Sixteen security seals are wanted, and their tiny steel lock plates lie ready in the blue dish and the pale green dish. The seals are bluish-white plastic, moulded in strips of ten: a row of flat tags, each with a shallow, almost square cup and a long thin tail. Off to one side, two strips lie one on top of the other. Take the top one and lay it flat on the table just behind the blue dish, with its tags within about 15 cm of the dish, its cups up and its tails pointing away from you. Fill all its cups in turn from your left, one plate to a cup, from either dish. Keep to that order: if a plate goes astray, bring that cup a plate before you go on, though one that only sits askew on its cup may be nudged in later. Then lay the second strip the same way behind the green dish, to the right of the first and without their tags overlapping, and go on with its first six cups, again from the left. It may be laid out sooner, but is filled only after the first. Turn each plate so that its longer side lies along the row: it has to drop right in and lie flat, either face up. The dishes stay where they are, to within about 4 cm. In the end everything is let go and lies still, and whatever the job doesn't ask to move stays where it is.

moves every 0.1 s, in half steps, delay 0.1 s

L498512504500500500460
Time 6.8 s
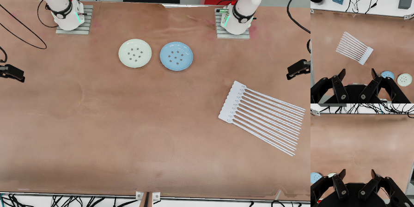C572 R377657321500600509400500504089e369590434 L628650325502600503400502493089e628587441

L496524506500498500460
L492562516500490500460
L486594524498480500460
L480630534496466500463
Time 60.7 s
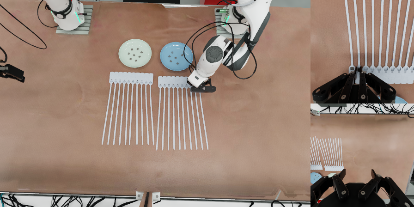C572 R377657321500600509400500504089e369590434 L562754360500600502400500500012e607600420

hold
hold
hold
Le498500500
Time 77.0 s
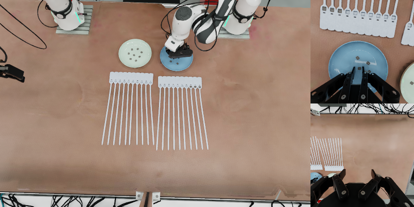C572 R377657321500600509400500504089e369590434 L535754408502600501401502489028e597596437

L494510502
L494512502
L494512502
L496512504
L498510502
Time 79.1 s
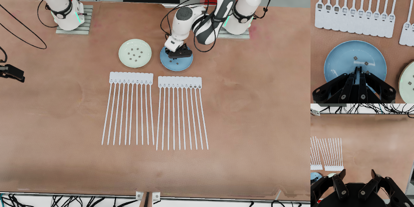C572 R377657321500600509400500504089e369590434 L533755408499600499401499489012e596596436

L510488506
L510474506
L520448474502502498500
L529424442502504498500
L545424390502510498500
L552434347502514498500
L556452325504516500500
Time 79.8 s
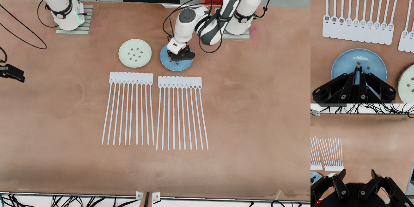C572 R377657321500600509400500504089e369590434 L537750399500600499400500491012e600595436

L554468319506516500500
L542488340506514500500
L527504362508514500500
L509520402508510500500
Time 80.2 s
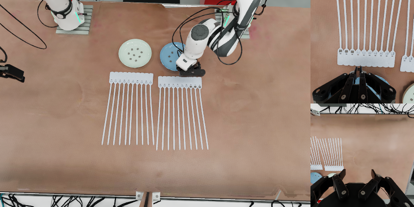C572 R377657321500600509400500504089e369590434 L548746373501600498400500497012e605595430

L497530430508508500500
L492528456506508502500
L492522470506506502500
L492510476504506502500
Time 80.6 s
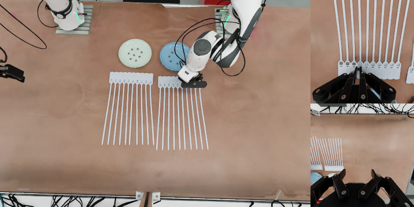C572 R377657321500600509400500504089e369590434 L550752364501600500400501499012e603600422

L492502478
L490494480
L490488480
L492486480500506502500
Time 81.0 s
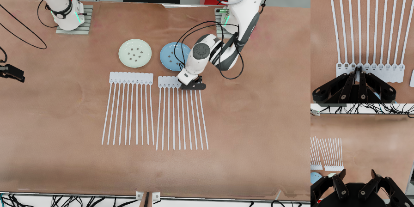C572 R377657321500600509400500504089e369590434 L550755363501600501400501499012e602602420

L492486482500506502500
L492486482
L492486482
L494488486
L498492492
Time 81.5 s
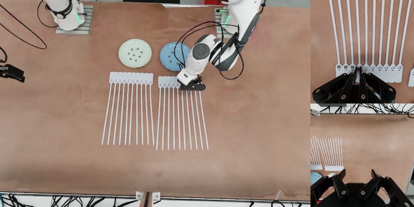C572 R377657321500600509400500504089e369590434 L549754361501600500400501501012e602602420

L498496500
L498498506
L496500506
L498500506
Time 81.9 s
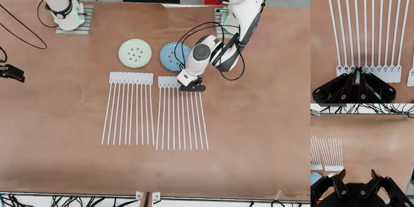C572 R377657321500600509400500504089e369590434 L549753360501600501400501502012e603602420

hold
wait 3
L500504500e500502498
L500510500e498504494
L498514500e496506494
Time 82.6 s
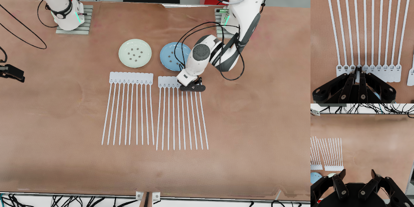C572 R377657321500600509400500504089e369590434 L549753361501600501400501502012e603602419

L498512500e496506494
L496508498
L496504496
L496500496
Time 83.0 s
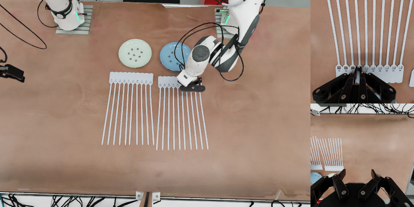C572 R377657321500600509400500504089e369590434 L550755361501600502400501502012e603603419

L496500496
L496500496
L496500496
L498500498
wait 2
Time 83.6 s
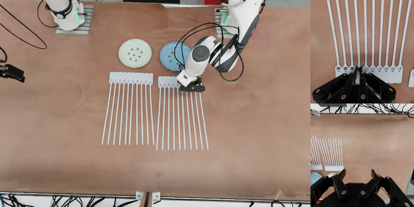C572 R377657321500600509400500504089e369590434 L549754361501600502400501502012e602603419

hold
hold
L502500502500498500516
L502500502500498500516
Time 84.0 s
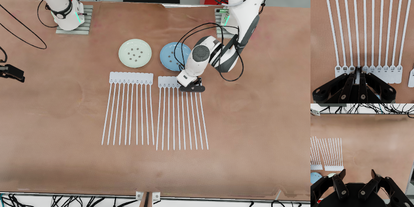C572 R377657321500600509400500504089e369590434 L549754361500600501400500502012e602603418

L502500502500498500515
hold
L500486504500500500500
L500474506500502500500
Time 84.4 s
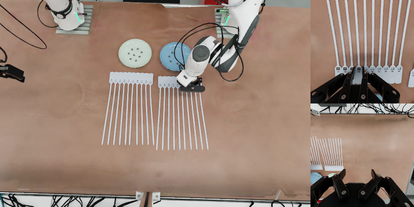C572 R377657321500600509400500504089e369590434 L549754361500600502400500502028e603603419

L488452536500524502500
L479430568500544502500
L469434604500570502500
L471444630500586500500
L479462636500596500500
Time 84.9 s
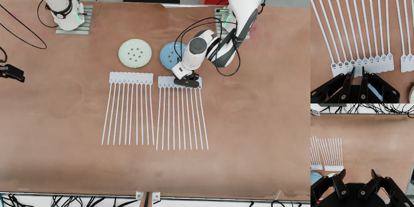C572 R377657321500600509400500504089e369590434 L543750369498600501403497523028e603600423

L485474632498600498500
L487482620496604500500
L485484614496604502500
L481486612496604502500
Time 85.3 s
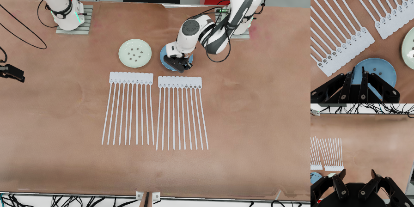C572 R377657321500600509400500504089e369590434 L537747389497600504426495567028e604596430

L479486614494604502500
L479494608494594502500
L481502602492584502500
L489514576492564500500
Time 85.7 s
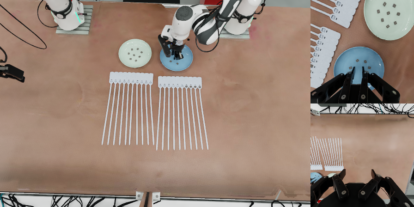C572 R377657321500600509400500504089e369590434 L531748407497600506466494594028e603594434

L495524554494548500500
L498526530496530500500
L500528516498520500500
L502526504498512500500
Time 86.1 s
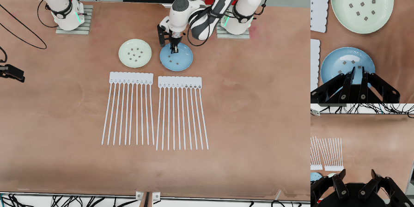C572 R377657321500600509400500504089e369590434 L529750417498600504487496599028e600595435

L502524500498508500500
L502516498498506500500
L500512498
L498508498
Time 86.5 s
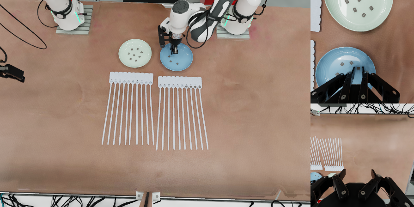C572 R377657321500600509400500504089e369590434 L529753417497600505490495599028e599596433

L498506498
L498506498
L498506498
L498506498
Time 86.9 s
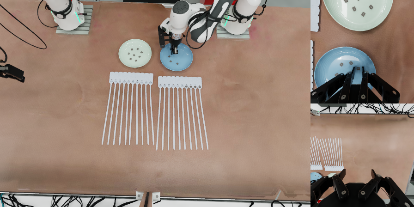C572 R377657321500600509400500504089e369590434 L530754417497600505490495599028e598597433

L498506498
L498506498
L498506496
L498506496
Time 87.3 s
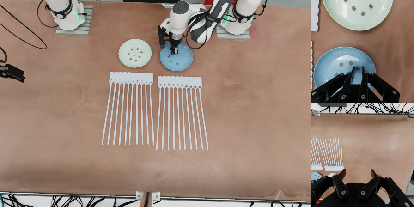C572 R377657321500600509400500504089e369590434 L530754417497600504491495599028e598597432

L496504498
L496504498
L496504498
L498504498
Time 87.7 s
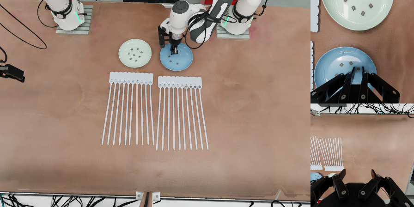C572 R377657321500600509400500504089e369590434 L530755417497600503491497600028e598597432

L498504500
hold
hold
hold
